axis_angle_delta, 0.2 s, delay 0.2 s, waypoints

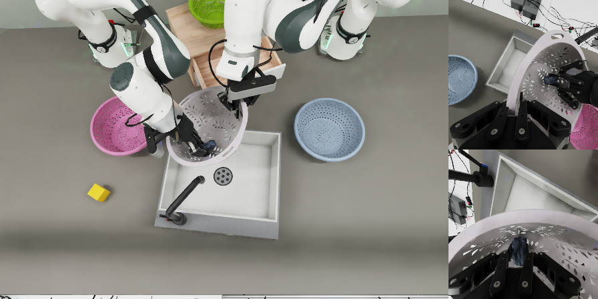R 554 -67 231, 18 43 -89, -88 -34 -34, 33. L 463 47 299, 34 -3 -94, 31 -94 14, 16. Camera 843 23 1026, -34 -3 -94, 1 100 -4

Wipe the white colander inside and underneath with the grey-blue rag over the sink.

right position: -5.6 0.8 1.7; rotation: -0.05 0.82 0.58 1.8; gripper: 0.0
left position: 0.1 -0.1 0.4; rotation: -0.96 -0.26 0.13 1.3; gripper: 0.0
